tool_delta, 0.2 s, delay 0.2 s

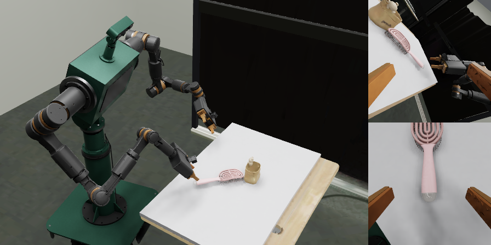R 43 1220 1399, 60 79 14, 24 -1 -97, 72. L 118 1174 1685, 11 0 -99, -52 -85 -6, 72. Base. Camera 1306, 0 56 83, 100 0 0

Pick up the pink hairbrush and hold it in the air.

L500500500500500500500 B518491511
